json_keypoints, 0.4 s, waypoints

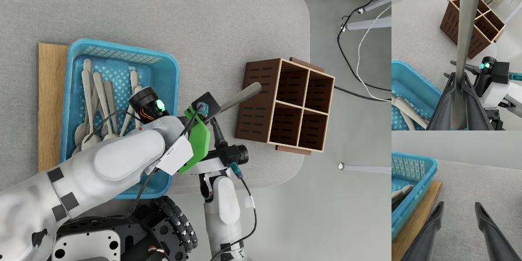R 297 -170 82, 98 11 -19, 12 -99 6, 36. L 297 -98 204, 25 -85 -46, -81 -44 38, 8. Camera 312 193 716, -5 -47 -88, -1 -88 48
{"right": {"points": [180.3, -182.8, 104.6, 294.2, -142.2, 80.6, 300.8, -198.0, 83.7]}, "left": {"points": [267.3, 4.5, 259.5, 285.5, -104.0, 209.5, 308.1, -91.7, 198.9]}}

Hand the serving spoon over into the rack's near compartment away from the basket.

{"right": {"points": [133.3, -150.6, 106.0, 247.7, -124.1, 141.4, 247.7, -174.9, 142.9]}, "left": {"points": [273.9, -2.1, 274.2, 303.4, -112.6, 236.4, 310.0, -103.4, 219.9]}}
